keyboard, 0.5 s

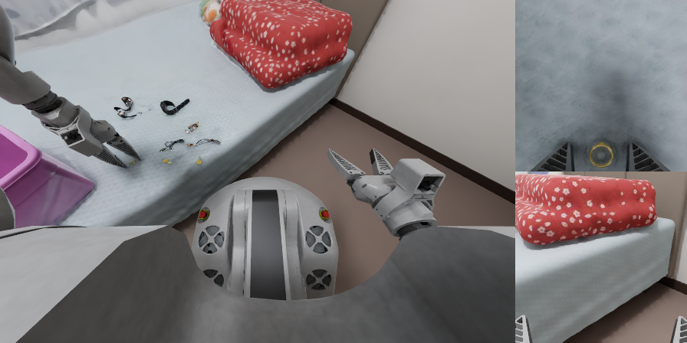R 282 361 252, 0 34 94, 100 -1 0, 119. L -483 462 288, 0 100 0, -78 0 -62, 44. Base. Head 0 62. Camera 482, 0 89 46, 100 0 0

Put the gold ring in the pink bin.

L> a2 f5 w1 x16
